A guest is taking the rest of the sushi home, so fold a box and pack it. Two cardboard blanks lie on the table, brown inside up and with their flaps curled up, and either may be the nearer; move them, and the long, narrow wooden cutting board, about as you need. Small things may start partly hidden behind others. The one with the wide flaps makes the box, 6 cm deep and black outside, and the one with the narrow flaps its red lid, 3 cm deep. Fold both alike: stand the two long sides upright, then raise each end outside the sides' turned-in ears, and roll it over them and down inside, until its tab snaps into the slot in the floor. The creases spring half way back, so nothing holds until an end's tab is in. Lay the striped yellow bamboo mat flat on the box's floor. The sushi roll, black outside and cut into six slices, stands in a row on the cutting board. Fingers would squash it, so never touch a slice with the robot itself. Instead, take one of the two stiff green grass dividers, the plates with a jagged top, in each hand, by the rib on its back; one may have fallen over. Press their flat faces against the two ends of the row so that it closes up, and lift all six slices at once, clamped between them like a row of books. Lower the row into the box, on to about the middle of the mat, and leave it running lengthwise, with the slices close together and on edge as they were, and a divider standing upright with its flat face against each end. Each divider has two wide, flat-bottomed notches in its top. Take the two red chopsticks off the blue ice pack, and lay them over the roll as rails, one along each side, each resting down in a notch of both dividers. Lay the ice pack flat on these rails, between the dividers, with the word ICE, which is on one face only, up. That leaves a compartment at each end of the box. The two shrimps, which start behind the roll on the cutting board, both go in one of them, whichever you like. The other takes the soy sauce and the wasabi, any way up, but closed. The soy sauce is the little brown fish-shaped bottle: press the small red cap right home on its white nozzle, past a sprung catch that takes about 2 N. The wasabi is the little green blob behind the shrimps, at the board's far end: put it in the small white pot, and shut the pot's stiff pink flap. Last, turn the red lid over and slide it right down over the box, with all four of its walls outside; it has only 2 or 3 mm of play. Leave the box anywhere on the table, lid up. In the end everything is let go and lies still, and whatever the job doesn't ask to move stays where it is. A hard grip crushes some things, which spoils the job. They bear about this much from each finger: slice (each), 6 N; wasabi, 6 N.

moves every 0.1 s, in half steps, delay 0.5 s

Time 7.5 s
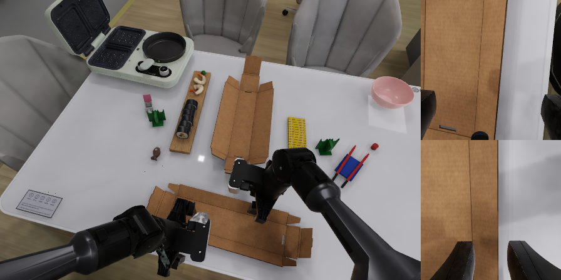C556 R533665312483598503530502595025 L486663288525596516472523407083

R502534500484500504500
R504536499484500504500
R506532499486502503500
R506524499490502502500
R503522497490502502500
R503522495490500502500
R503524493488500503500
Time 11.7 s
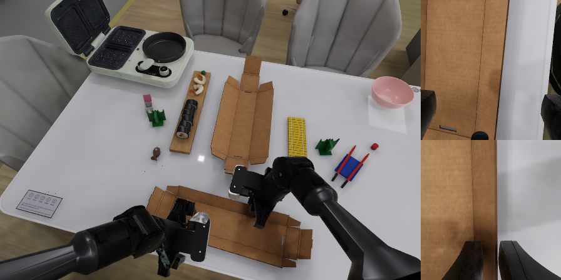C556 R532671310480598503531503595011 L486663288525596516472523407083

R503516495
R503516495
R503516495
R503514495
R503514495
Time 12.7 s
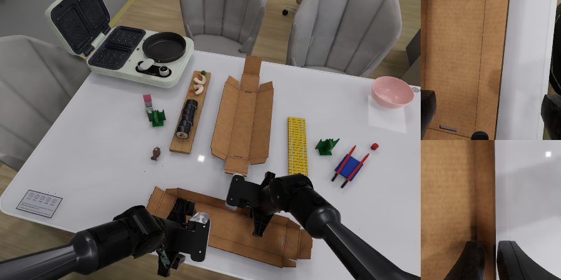C556 R532670309484597517531488594009 L486663288525596516472523407083

R501514485505498495492 L500508500508500498500
R501512477511496493492 L500516500514500497500
R500510471513496493492 L500520498518500496500
R501512477507498494494 L497516497514502499500
R502514483506498492500 L499512496512502499500
R503510487509498494500 L499512496512504499500
R504510483509498494500 L499514496514504497500
R503508479509498494500 L499516496514504497500
R501508479509500494498 L499514496514504497500
R501508485505500495498 L501510496510504500500
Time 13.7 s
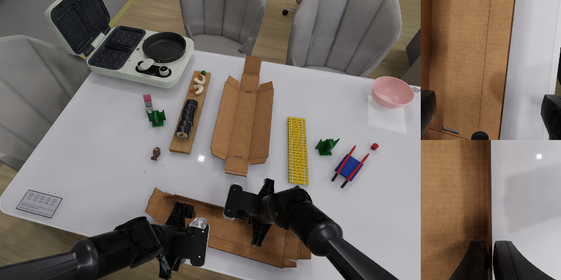C556 R531669306485596524529481594002 L486665288526594524475530408083

R502506491 L501506496506504501500
R503506495 L501504496
R503508497 L499506496
R502508498 L497506497
R502506498 L497506497
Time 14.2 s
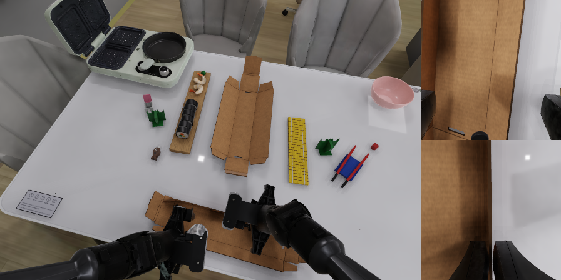C556 R531669303487594531529474592002 L486668289528591531476538411083

R502506498 L499504496
R502506498
R502506500
R502506500
R502506500
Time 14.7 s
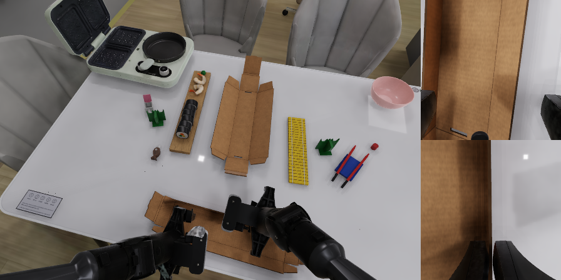C556 R531669302487594532529473592002 L486668289528590533476540412083

R502506500
R502504500
R502504500
R502504500
R502504500
R502504500
hold
R502504500
R502504498
R502504500 L500502510502502500500
R502504500 L503504520504504499500
R502504500 L502504528506506499500
R502504498 L504504534508506498500
R502504498 L506498536506504499500
R502504498 L508492537
R502504498 L508486535500504498500
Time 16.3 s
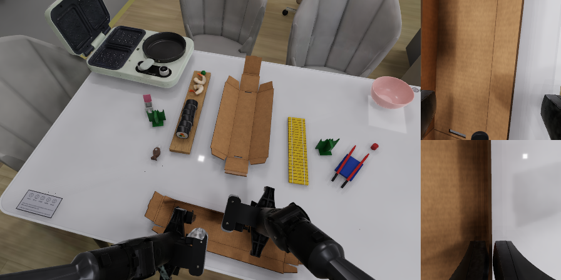C556 R531669302488594532529472592002 L486668288529590533474540412083

L507480531497502495500
L507476531492504494500
R502504498 L508474533490502492500
L509474541491504490500
L513476546493504489500
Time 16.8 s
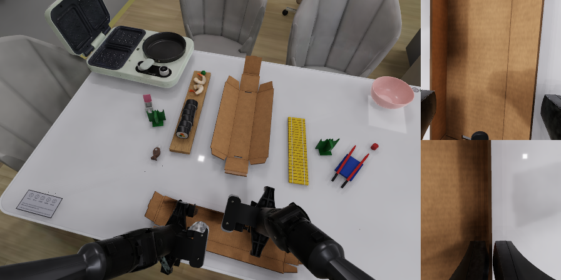C556 R531669302488594532529472592002 L487669294530589534471542414083

R502504498 L514480550497504488500
R501504496 L517480556500502490500
R499504496 L516482552498500492500
R499502494 L515482546494498493500
R497502495 L513484540491496496500
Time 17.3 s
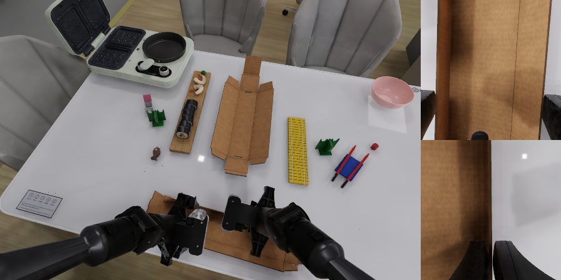C556 R531669303488594533529472592002 L487669296532592523470533410083

R496502493 L512486534489496496500
R496502493 L511490530485496497500
R496502493 L508496527483496498500
R496502493 L507500523482496500500
R496502491 L506496519482496500500
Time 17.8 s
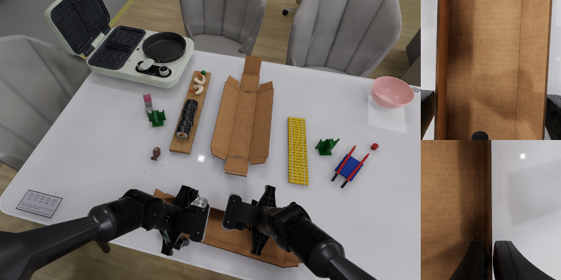C556 R531669303488594533530471591002 L488670298532594512467523408083

R496502493 L507494515479498499500
R496502493 L507494515479496499500
R496502493 L504492507485496497500
R496502493 L502490500493496495500
R496502493 L501488496497496495500
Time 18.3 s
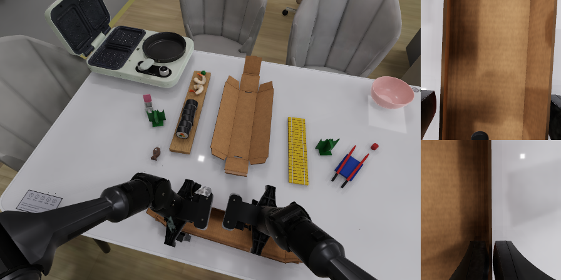C556 R531669303488593533530471591002 L489672300529596499467509406083

R496502493 L500490490497496495500
R496502493 L500490490497496495500
R496502493 L500490490497496495500
R496502493 L500490490497496495500
R496502493 L500490490497496495500
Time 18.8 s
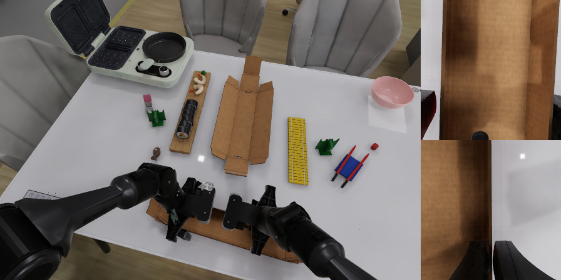C556 R531669303488593533530471591002 L489674301526596490467499406083

R496502493 L500490490495496497500
R496502493 L500490490495496497500
R496502493 L500490490495498497500
R496502493 L500490492
R498502492 L501492496
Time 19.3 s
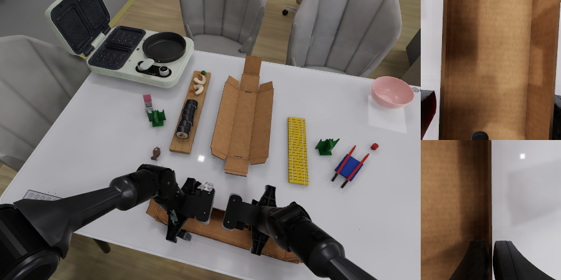C556 R531669303488593533530471591002 L489674301527596491467501405083

R498502492 L502492498
R499502494 L502494500
R499502494 L502494500
R499502494 L502496502
R499502494 L502496502
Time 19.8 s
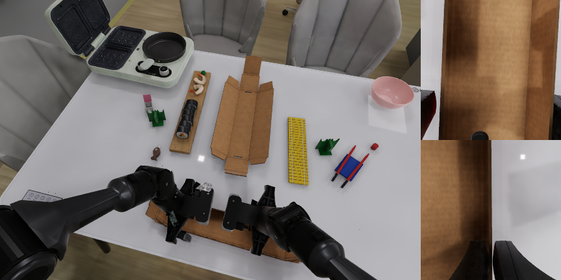C556 R531669303488593533528471591002 L489673300528596491469500405084

R499502494
R499502494
R499502494
R499502494
R499502494
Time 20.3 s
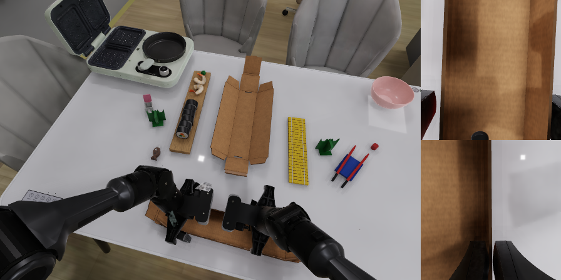C556 R531669303488593533528471592002 L489673299529595490469499405084

R499502494
R499502494498502500530
R499502494498502498530
R498496500498506502521
R496488509502512508500
R496488509502512508500
